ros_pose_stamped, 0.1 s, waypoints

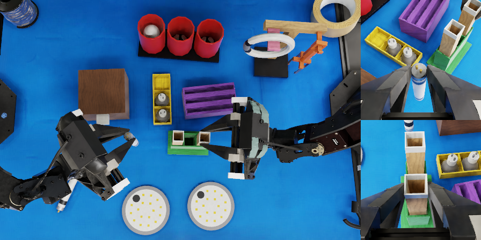R -69 -55 121, 8 85 -53, 100 -8 3, 21. L -72 94 171, 47 -67 -57, -82 -57 0, 14. Camera -145 21 757, 17 -4 -98, -1 -100 4
right_pose: {position: {x: -0.0695, y: -0.0547, z: 0.1211}, orientation: {x: -0.638, y: -0.597, z: -0.365, w: 0.322}}
right_gripper: {position: 0.0211}
left_pose: {position: {x: -0.0723, y: 0.0943, z: 0.1713}, orientation: {x: 0.785, y: -0.411, z: 0.411, w: 0.215}}
left_gripper: {position: 0.0140}

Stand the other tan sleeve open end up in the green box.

right_pose: {position: {x: -0.0716, y: -0.0554, z: 0.1218}, orientation: {x: -0.634, y: -0.591, z: -0.367, w: 0.338}}
right_gripper: {position: 0.0155}
left_pose: {position: {x: -0.0725, y: 0.0940, z: 0.1717}, orientation: {x: 0.785, y: -0.410, z: 0.411, w: 0.214}}
left_gripper: {position: 0.0000}
